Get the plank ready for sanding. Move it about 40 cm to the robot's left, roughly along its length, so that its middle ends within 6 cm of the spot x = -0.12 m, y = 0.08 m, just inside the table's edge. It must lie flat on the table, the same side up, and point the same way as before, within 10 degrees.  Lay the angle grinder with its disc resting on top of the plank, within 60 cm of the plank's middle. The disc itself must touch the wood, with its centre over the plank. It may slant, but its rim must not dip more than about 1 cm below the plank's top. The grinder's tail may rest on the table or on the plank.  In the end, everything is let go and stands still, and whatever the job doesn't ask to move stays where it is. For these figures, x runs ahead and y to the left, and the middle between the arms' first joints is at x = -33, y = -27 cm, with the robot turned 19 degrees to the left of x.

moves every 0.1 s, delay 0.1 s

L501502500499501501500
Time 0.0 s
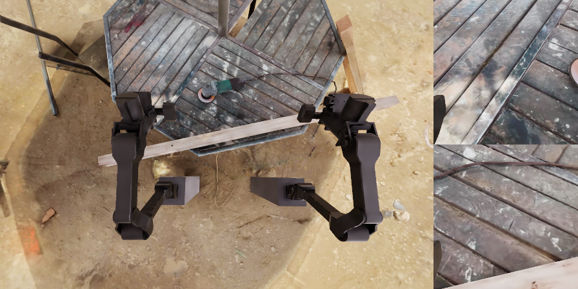C580 R596648316501567575600502497086 L441644317500563578600501499087

L502508498496504504500
L504516496493507507500
L506524494489511511500
L508530491486515513500
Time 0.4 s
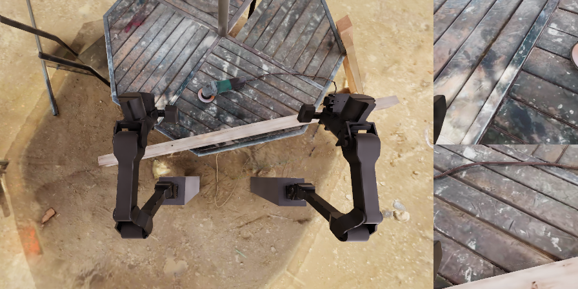C580 R596648316501567575600502497086 L442648316501568573599507492086

L509535488483519515500
L509536485482522516500
L509538481481525516500
L509537478480527515500
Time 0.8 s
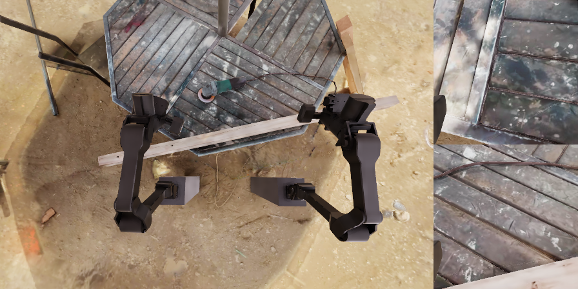C580 R596648316501567575600502497086 L446662311503584555590522462086

L509535475480529514500
L508532473480530513500
L507528473480530511500
L506524474481528509500
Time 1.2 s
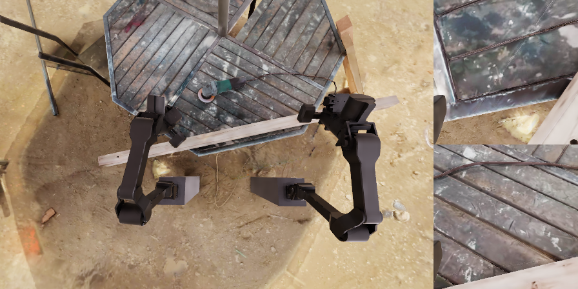C580 R596648316501567575600502497086 L449675301504596528562520424086

L505520474483526507500
L503516477485523505500
L502512481487519503500
L502508486491514502500
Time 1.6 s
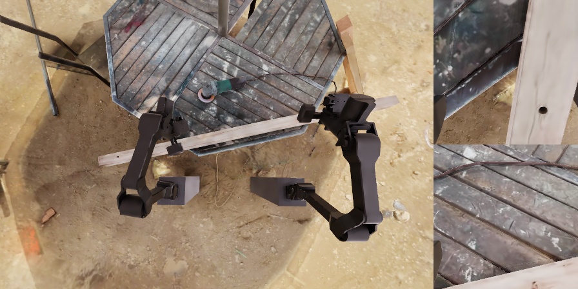C580 R596648316501567575600502497086 L451683291501600502527502404086

L501504492495508501500
L500502497498503500500
hold
hold
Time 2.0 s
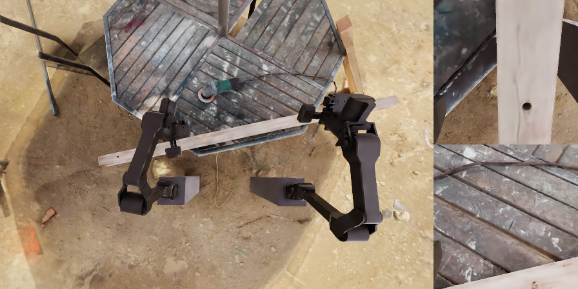C580 R596648316501567575600502497086 L451684289500600497521497402086

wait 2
R502501501499501501500
R507504506496505503500
R514507511493511507500
R521512516489516510500
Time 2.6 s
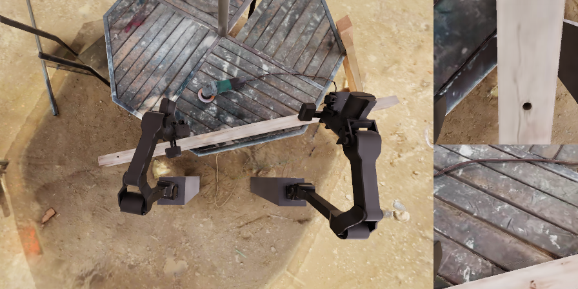C580 R598649318502569572600504493086 L451684289500600497521497402086

R528516519486521513500
R534521520484525515500
R538526519483529516500
R542531518482531516500
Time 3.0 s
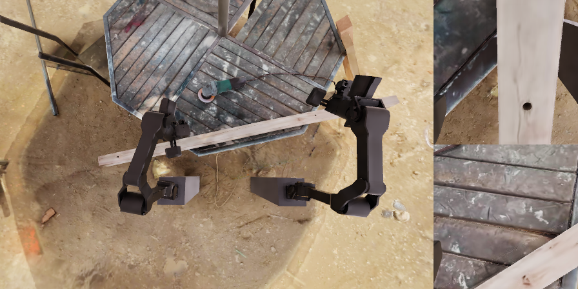C580 R612658326509585552588518456086 L451684289500600497521497402086

R545533515482533515500
R545537510482533514500
R544537505484533513500
R541537501485531512500
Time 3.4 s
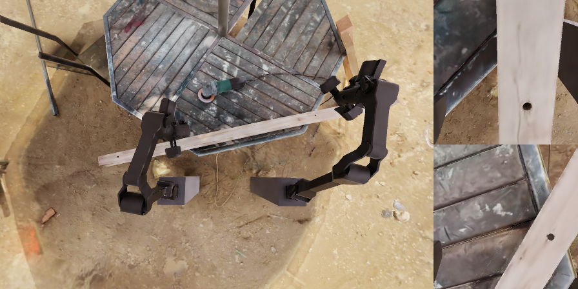C580 R627670330509595529560518422086 L451684289500600497521497402086

R535533498487528510500
R529528496489523507500
R521522496491518505500
R513513497495511503500
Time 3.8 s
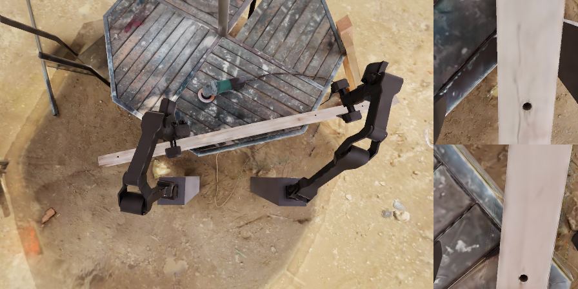C580 R641683329504600509526507404086 L451684289500600497521497402086

R505504499498504501500
hold
hold
hold
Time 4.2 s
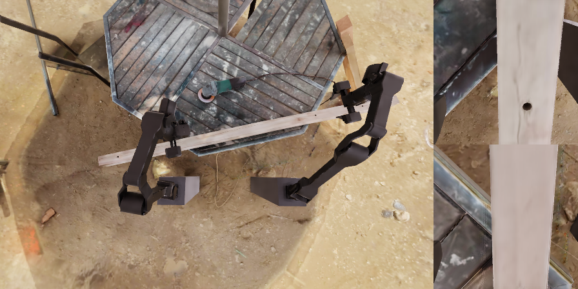C580 R643686328503600505520505402086 L451684289500600497521497402086

hold
R500506500 L500506500
R500512500498500501500 L501512499
R500516499497500502500 L501515498
R500515500497500502500 L501514498
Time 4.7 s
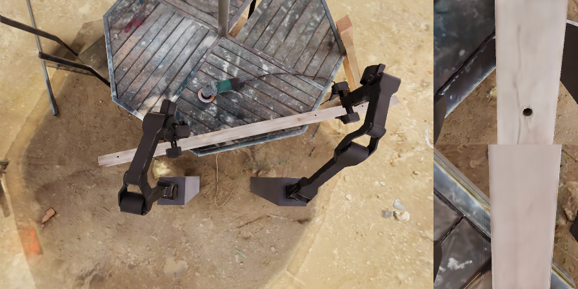C580 R643689328502600503520503402086 L451688288500600497520497402086

R499515500 L500514499
R500515500498500501500 L500514499
R500515500497500501500 L500513499
R500513500 L501512499
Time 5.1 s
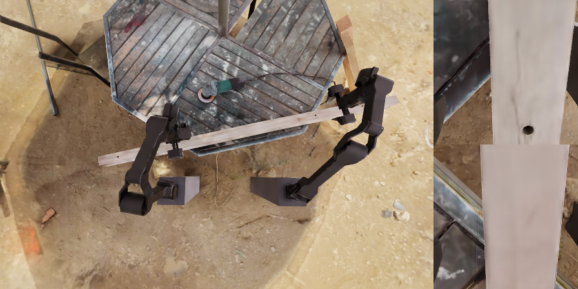C580 R643695328500600500520500402086 L451693288500600497520497402086

R499512500498500501500 L501511499
R500511499 L501510499
R500510500498500501500 L500510499
R500508500 L500507500
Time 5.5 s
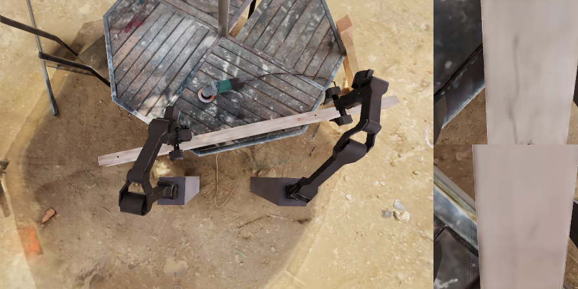C580 R643699328499600498520498402086 L451697287500600497520497402086

R500507500 L500507500
R500507500 L501507499
R500507500 L500507499
R500506499 L500506499
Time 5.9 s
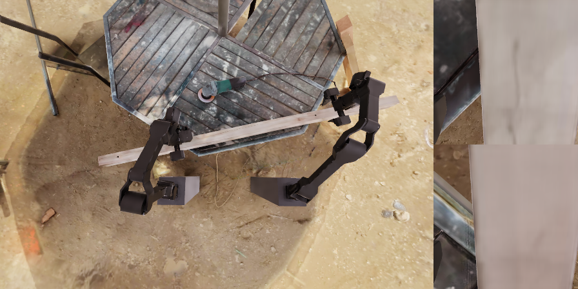C580 R643702328499600497520497402086 L451700287500600497520497402086

R500506499 L500505500
R500505500 L500505499
R500505500 L500504500
R500504500 L500504500
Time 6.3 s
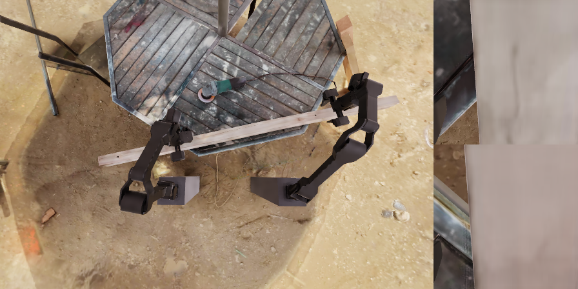C580 R643704328499600497520497402086 L451702287500600497520497402086

R500505500 L500505500
R500505500 L501505499
R500506499 L500505499
R500505499 L500505500
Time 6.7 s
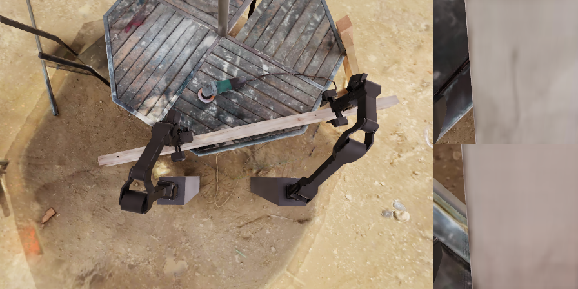C580 R643705328499600497520497402086 L451704287500600497520497402086

R500505500 L500504500
R499505500 L501504500
R500504500 L500504500
R500503500500500500460 L500502500500499500460
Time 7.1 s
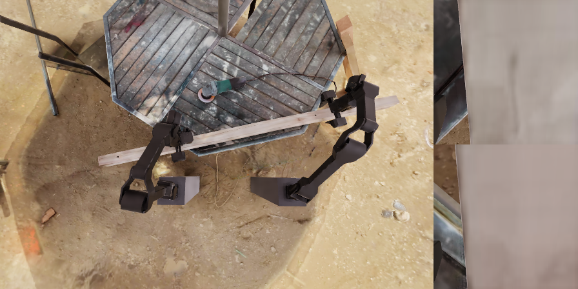C580 R643707328499600497520497402086 L451705286500600497520497402086

R500501500500500500460 L500501500500499500460
R500500499500500500460 L500500499500500501460
R500501499499500501460 L501500499500500500460
R500501500499500500460 L500500499500500500460
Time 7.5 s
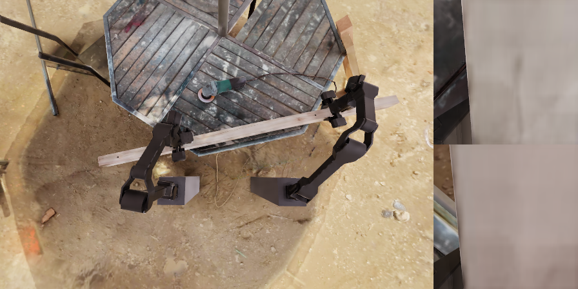C580 R643708328499600497520497402045 L451706287500600498521498402046

R500499500500500500460 L500500500500500500460
R499500499500500500460 L500501499499500500460
hold
hold
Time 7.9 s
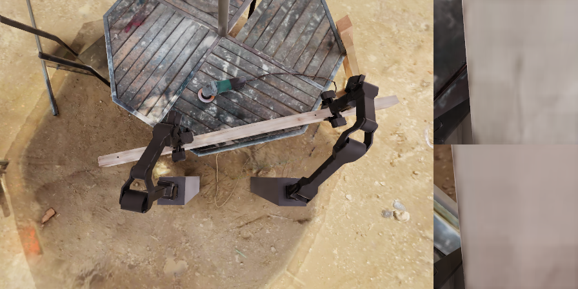C580 R643708328499600497520497402044 L451706287500600498521498402046

hold
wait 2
R500496500 L500495500
R500490500 L500490501
R493485500 L492485501
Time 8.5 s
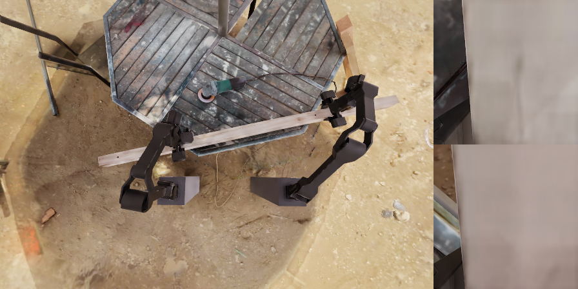C580 R643708328499600496520496402044 L451705286500600497521497402045

R485480502 L485481501
R482484503 L482486502
R484490503 L484493502
R485494501 L485498501
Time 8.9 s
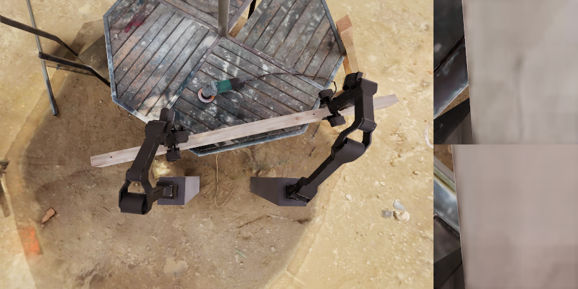C580 R638704327499600494520495402044 L446701286500600495521495402045

R485495502 L485498501
R486495502 L485497502
R485495501 L485497502
R485495501 L485498502
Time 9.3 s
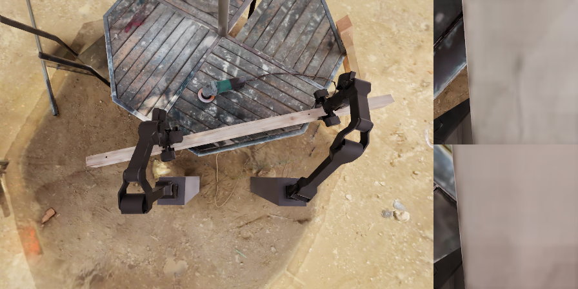C580 R632704327499600494520494402044 L440701286501600495521495402045

R485495502 L485498502
R490495502 L490497502
R490495502 L490497502
R488495502 L488497502
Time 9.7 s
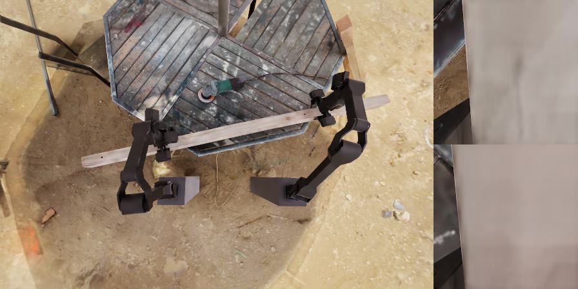C580 R627704327499600494520495402044 L435701286501600495521495402045

R485495502 L485498502
R485495502 L485498502
R485496501 L485497502
R485495502 L485497502
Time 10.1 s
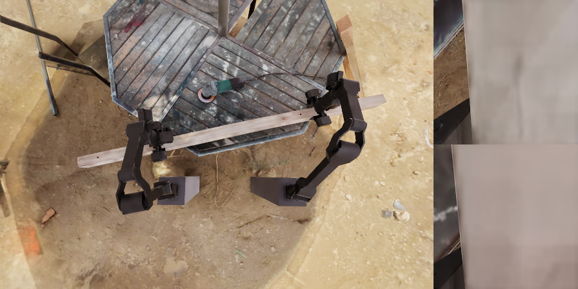C580 R621704327499600494520494402044 L429701286501600495521495402045

R485495502 L485498502
R485495502 L485498502
R490495502 L490498502
R489495503 L490497502
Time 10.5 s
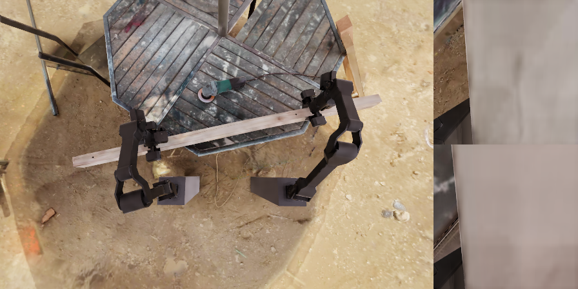C580 R615703327499600494520494402044 L424701286502600496521495402045

R487495502 L488497502
R485495502 L485497502
R484495502 L484497502
R485495502 L484497502
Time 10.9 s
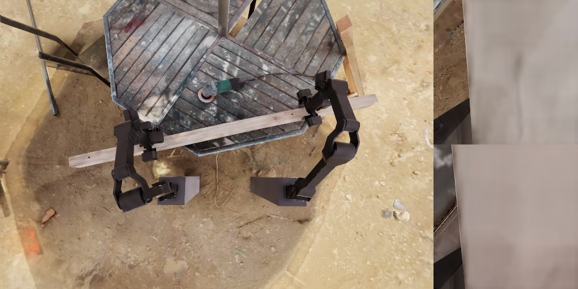C580 R610703327500600494520494402044 L418701286502600496521495402045

R485495502 L484498502
R485495502 L484498502
R485496502 L484497502
R490495502 L490497502
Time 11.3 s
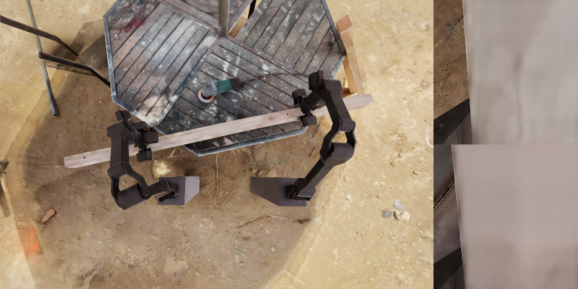C580 R605703328500600494520494402044 L413701286502600496521495402045

R490495502 L490497502
R488495502 L488497502
R484496502 L484497502
R484495502 L484497502
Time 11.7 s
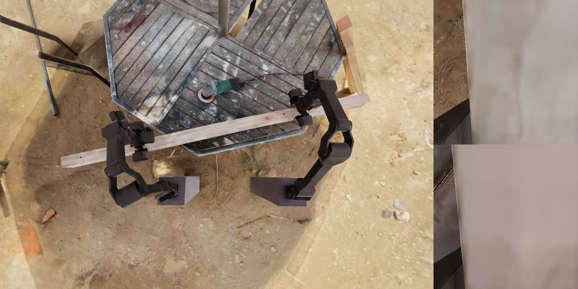C580 R599703328500600494520494402044 L408702286503600496521496402045

R485495501 L484497502
R485495501 L484497501
R484496502 L484497502
R485496502 L484498502
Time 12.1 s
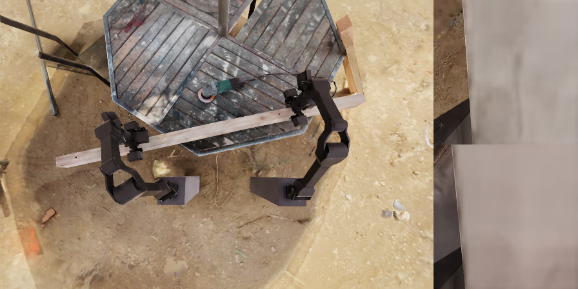C580 R593703328500600494520495402044 L402702286503600496521496402045

R490495503 L490497502
R490495502 L489497501
R487495502 L487497502
R484495503 L484497501
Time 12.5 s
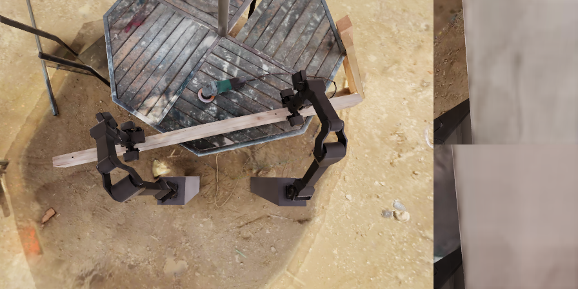C580 R590703328500600495520495402044 L398702286503600497521496402045

R484495503 L483496501
R484496502 L484496501
R485496502 L484497501
R485495502 L484497502
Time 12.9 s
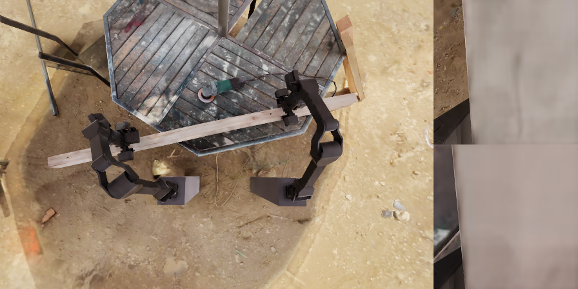C580 R583703328501600495520495402044 L392702286503600497522496402045

R484496502 L484497502
R490495502 L489497501
R490495502 L489497501
R487495502 L487497501
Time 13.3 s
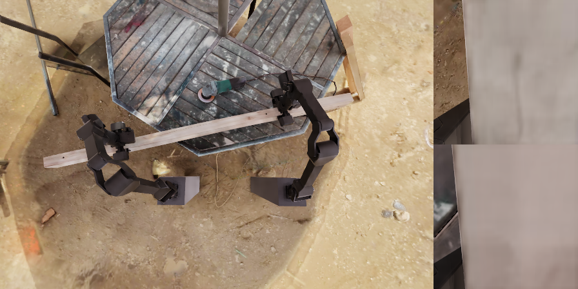C580 R578703328501600495520494402044 L387703286504600497521496402045

R484495503 L483496502
R484496502 L483496501
R485495502 L484496501
R485495502 L484496501
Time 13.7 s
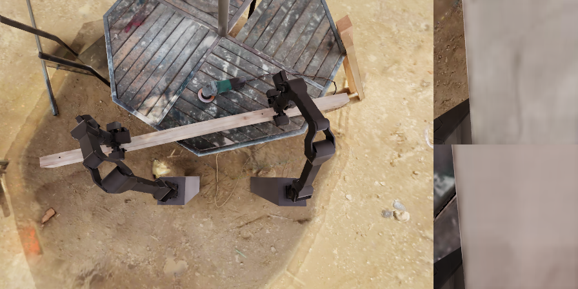C580 R573703328501600495520495402044 L381703286504600497522496402045

R484495502 L483496502
R484495502 L483496501
R490495502 L489496501
R490496502 L489496501
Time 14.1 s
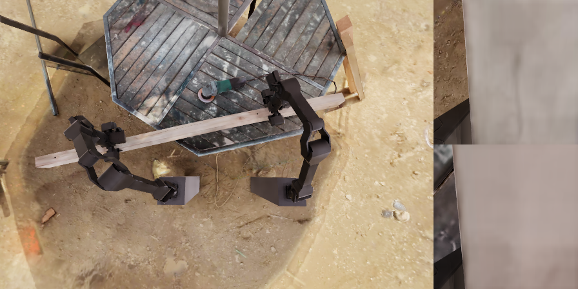C580 R567703328501600495520495402044 L375703286504600497522496402045

R487496502 L486496502
R484495503 L484496501
R483495502 L483496500
R485495502 L484496501
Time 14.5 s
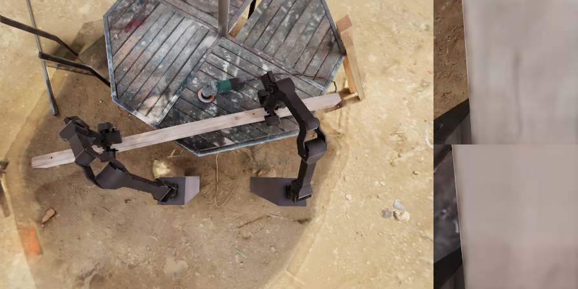C580 R562704328501600495520495402044 L371703286504600497522496402045

R486494502 L484495501
R487494503 L485495501
R488495502 L487495501
R489495502 L488496501
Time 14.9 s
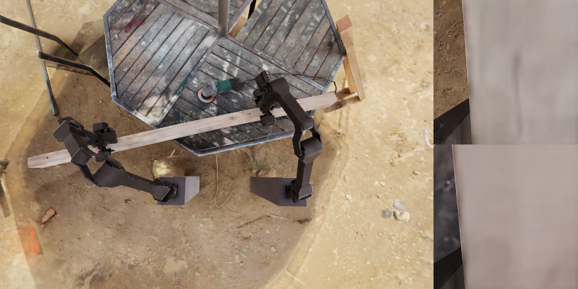C580 R557703328502600495520495402044 L365704286504600497522496402045

R492495502 L492496501
R493497502 L493497501
R494499502 L493500501
R494500502 L493500501
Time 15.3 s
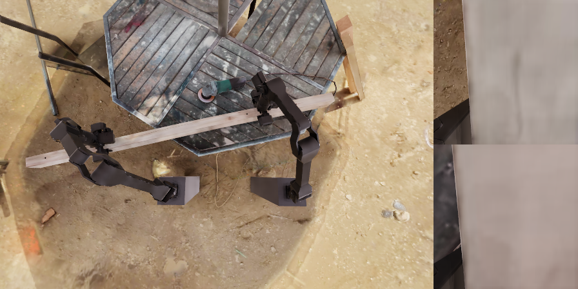C580 R554704328502600495520494402044 L363704286505600497522496402045

R494499501 L493500501
R495499502 L493498501
R495498502 L494498501
R495498502 L494498501
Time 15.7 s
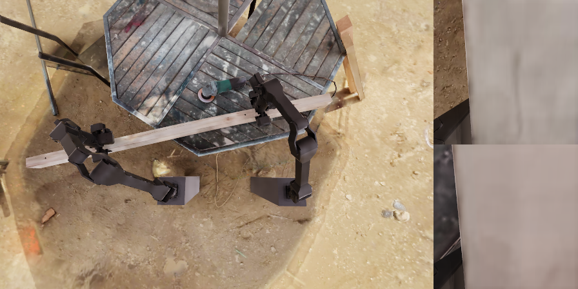C580 R552706328502600494520494402044 L361706286505600497522496402045

R495497502 L494498501
R496497503 L495497501
R497498502 L496497501
R498498503 L497498501
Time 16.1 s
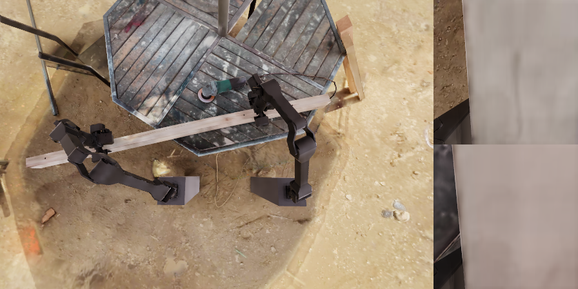C580 R551707328502600494520494402044 L359707286505600497522496402045

R498499502 L497499501
R498499502 L497500501
R497500501 L497500501
R498500502 L497500500
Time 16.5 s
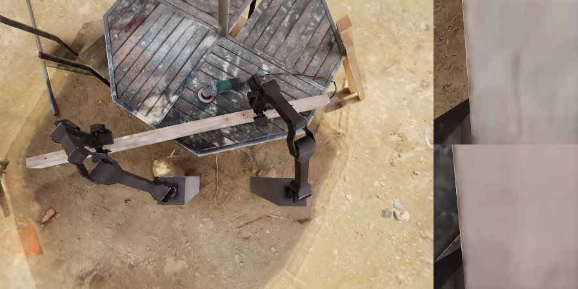C580 R551707328502600495520495402044 L359708286505600498522497402045

R499501502 L498502500
R498502501 L499503501
R498502500 L500503500
L499502500
